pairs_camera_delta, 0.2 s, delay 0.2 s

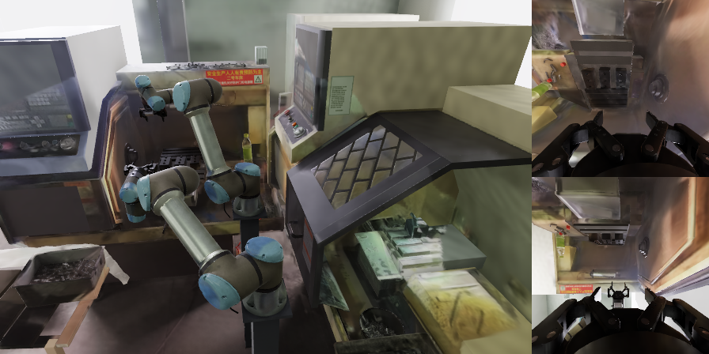R -616 -71 1648, -14 -47 87, -99 6 -12, 88. L -656 -337 1948, -8 50 86, -99 6 -13, 87. Camera 1223, 0 -88 -47

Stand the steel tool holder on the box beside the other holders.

done
